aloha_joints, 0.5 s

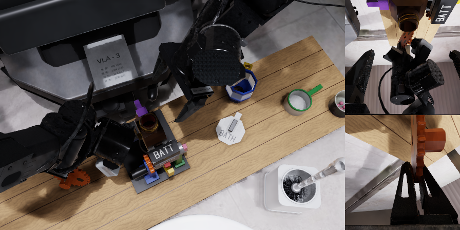R joints 46 122 -64 17 -54 -6, 225 -160 261, 7 -44 -89, 81 -49 31, 6. L joints -51 90 -28 -29 12 -128, 208 76 388, 10 -50 -86, 99 11 6, 87. Camera 427 4 912, -33 12 -94, 34 94 0
[-0.894, 1.576, -0.490, -0.504, 0.204, -2.230, 0.86, 0.798, 2.138, -1.117, 0.294, -0.937, -0.102, 0.05]

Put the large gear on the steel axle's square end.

[-0.894, 1.576, -0.490, -0.504, 0.204, -2.230, 0.85, 0.925, 2.060, -0.945, -0.057, -0.815, 0.338, 0.00]
